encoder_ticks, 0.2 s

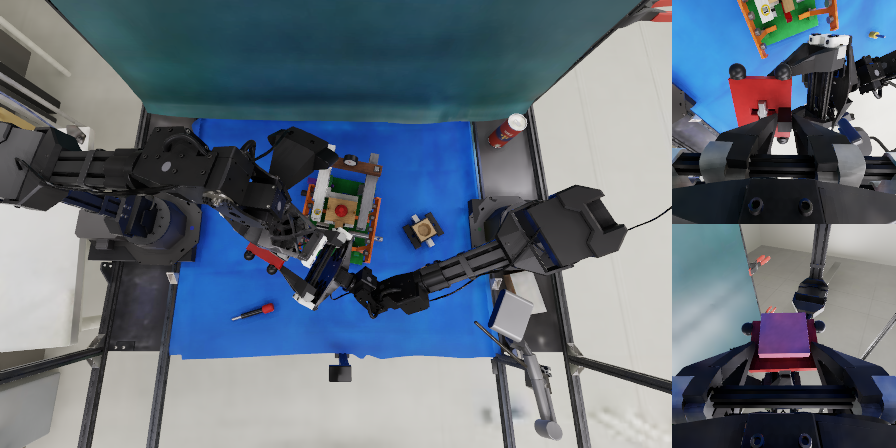R joints 24 25 11 50 -76 143, -81 89 303, 45 82 34, -89 46 5, 64. L joints -8 5 -22 -7 99 -71, -79 87 347, -12 -11 -99, -48 -86 16, 15. Camera -147 15 801, 21 -2 -98, 2 -100 2
2324,2331,2176,2612,1183,3673,64,1953,2102,1799,1968,3175,1246,15

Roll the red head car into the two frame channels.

2329,2331,2180,2611,1184,3673,64,1955,2101,1789,1968,3183,1242,0
